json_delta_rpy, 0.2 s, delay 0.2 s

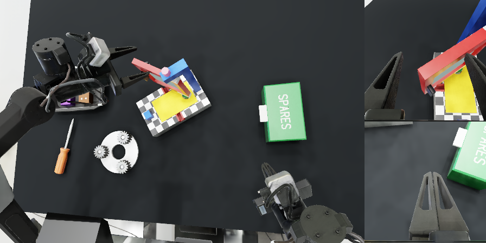R 259 -257 173, 73 35 -59, 43 -90 -1, 0. L 502 34 214, 44 -77 -47, -87 -49 0, 66. Camera 299 -196 730, 11 22 -97, 2 -97 -22

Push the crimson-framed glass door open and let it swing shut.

{"left": {"position": {"x": -0.1, "y": -0.1, "z": 0.1}, "grip": 0.71}}
